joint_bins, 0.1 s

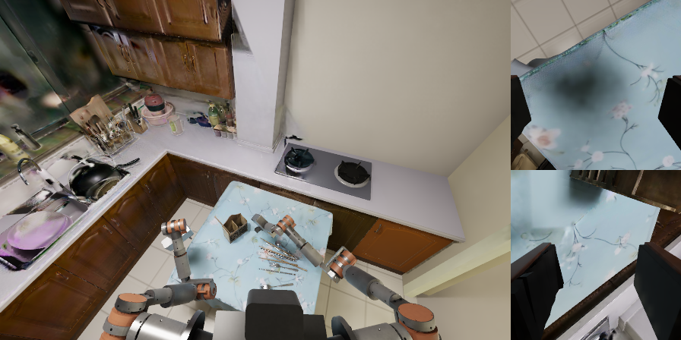R joints -49 96 57 -68 9 64 -98, 586 41 164, 57 35 -75, 37 70 61, 42. L joints -113 -106 73 -119 23 121 -26, 448 460 175, 24 1 -97, 65 -75 15, 72. Camera -71 32 1318, 69 3 -72, 3 -100 0

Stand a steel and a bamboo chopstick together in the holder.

129 130 132 132 127 137 150 147 128 128 128 128 128 128 128 255
